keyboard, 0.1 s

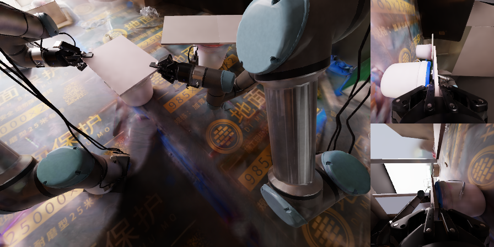R -139 441 469, -95 4 32, 3 100 -4, 11. L -413 436 527, 100 2 2, 2 -100 3, 11. Camera 651, -2 90 43, 100 2 0

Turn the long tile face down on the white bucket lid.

R> f1 x11 L> f1 x11
